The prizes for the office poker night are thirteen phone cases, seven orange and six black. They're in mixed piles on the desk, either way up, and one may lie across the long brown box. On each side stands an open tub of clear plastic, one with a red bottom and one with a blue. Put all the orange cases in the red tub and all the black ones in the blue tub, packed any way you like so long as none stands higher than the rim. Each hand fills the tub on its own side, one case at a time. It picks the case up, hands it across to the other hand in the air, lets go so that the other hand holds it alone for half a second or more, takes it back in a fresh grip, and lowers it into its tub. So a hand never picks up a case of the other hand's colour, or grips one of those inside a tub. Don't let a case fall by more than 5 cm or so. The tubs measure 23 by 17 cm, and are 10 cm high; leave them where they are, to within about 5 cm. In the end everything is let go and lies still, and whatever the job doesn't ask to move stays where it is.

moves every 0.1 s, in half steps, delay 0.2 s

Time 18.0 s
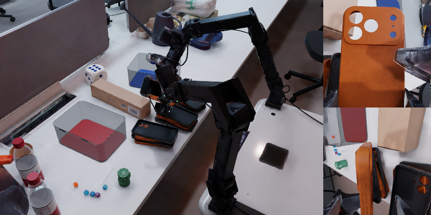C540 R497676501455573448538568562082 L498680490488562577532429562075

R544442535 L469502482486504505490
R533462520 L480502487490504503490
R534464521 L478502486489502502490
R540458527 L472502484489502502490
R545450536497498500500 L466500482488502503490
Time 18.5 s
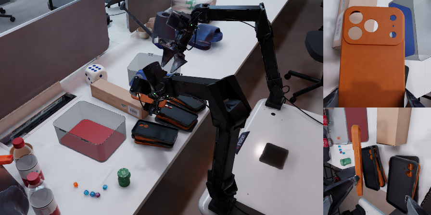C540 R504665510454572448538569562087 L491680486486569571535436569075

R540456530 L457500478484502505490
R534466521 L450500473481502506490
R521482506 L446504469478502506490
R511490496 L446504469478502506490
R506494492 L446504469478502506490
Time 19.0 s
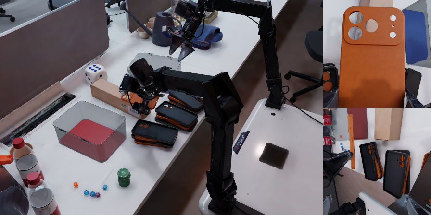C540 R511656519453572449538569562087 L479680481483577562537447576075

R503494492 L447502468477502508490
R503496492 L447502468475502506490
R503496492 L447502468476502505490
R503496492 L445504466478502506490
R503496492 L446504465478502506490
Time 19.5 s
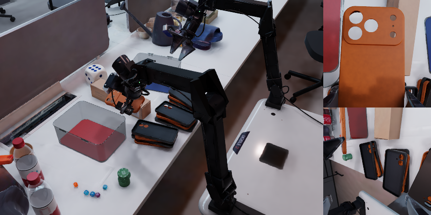C540 R511656519453572448538569562087 L465679475479585548541463583075

R503496492 L447502468478502506490
R503496492 L447502468476502505490
R503496492 L450502467476502505490
R502498494 L454504468479500504490
R501498496 L462502471482500504490
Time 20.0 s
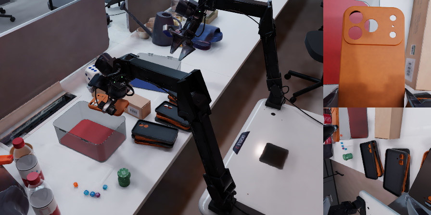C540 R511656518454571448538569561087 L450679468474590534544480588075

L468502476485500504490
L471502478486502502490
L474502481487500500490
L485502484490500500490
L489502484492500501490
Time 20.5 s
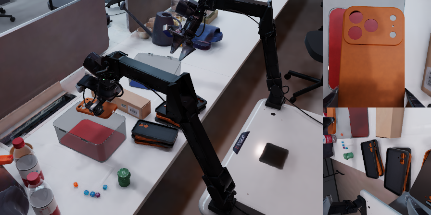C540 R512655518454571447537570561087 L441679463471593524545491589075

L488502489493500500490
L492502491
L494504491496500499490
L491502488494500501490
L492500491
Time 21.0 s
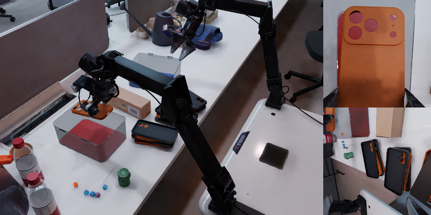C540 R512655518454571447537570561087 L439679462470593521545495589075

L490502490494498501490
L490502490493498500490
L493502490
L500502490
L502502494
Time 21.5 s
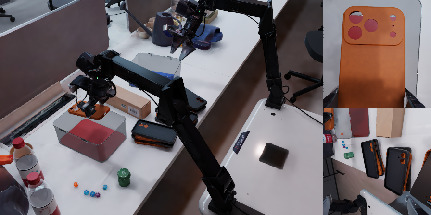C540 R512655518454571447537570561087 L436679461469593518545498589075

L501502496
L501500496
L501500496
L501502496
L502502497
L501502496
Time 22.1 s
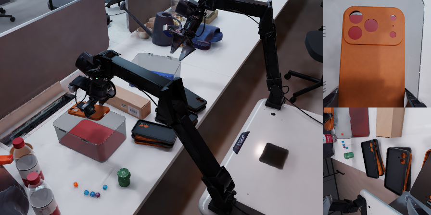C540 R512655518454571447537570561087 L436679461469593517545498589075

L501502496
L502502497
L501502496
L501502496
L501502496
R496512485506500502500 L497520498498500499490
R494522468513500502500 L491540498498502496490
R490528457522500504500 L488554499
R486528459526502505500 L490558500498502496490
R484532461526504505500 L493562500
R484534461526506505500 L496560502
R484532461526506505500 L496560502
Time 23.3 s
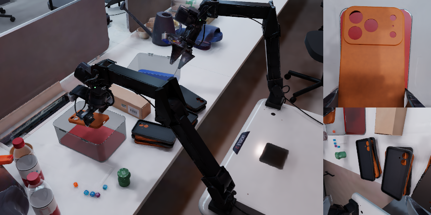C540 R510662506455578456535561571088 L435691460472595515547500588075

R484530461527504508500 L493554502
R483530462527504508500 L494546501
R483530462526504505500 L496542502
R482532461526506505500 L496532502
R483538462526506505500 L497524500
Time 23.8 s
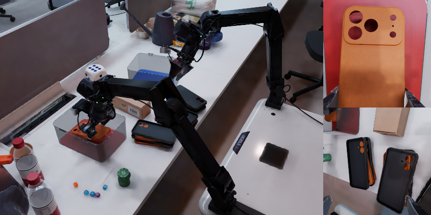C540 R508671493453584473533546583088 L435706460472595515547500588075

R483536462526506505500 L499514502
R482536461526506505500 L500506500
R482534461526506505500 L501504498500500500514
R480530463527504508500 L501502498500500500514
R480528463527504508500 L501502498501500498510
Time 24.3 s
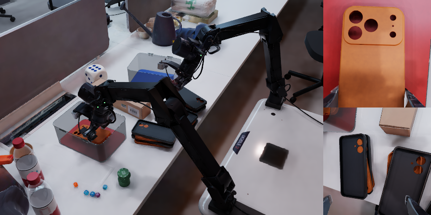C540 R506680480452587489532529590088 L434709460471594516547499588082

R480530463528506506500
R483530462528506506500 L503470500
R486530465528506506500 L502440497
R489518484519506504500 L504452498
R490510493515506504500 L508448496
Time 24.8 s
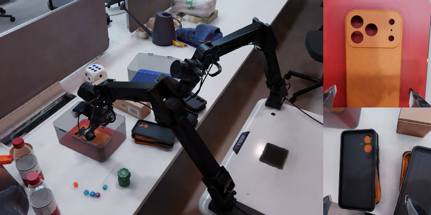C540 R503688468450586504531513594088 L434703461471594517547499588087

R489508494516506505500 L508436496
R489514492518506506500 L506424495
R496512492513502502500 L509452494
R494510495512504504500 L512466494496500495500
R490512497514504505500 L511468496496500495500
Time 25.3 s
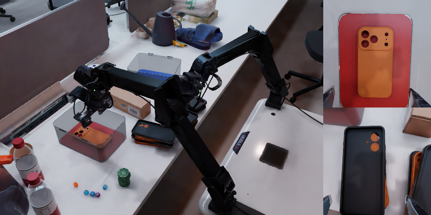C540 R502691464449586510531507595088 L433688461469593518547499588087

R492512497514504505500 L508470496
R495516496512504504500 L508488496
R491514498512504504500 L509504494498498493500
R492512501512504504500 L507506498
R495510504509504504500 L505504496
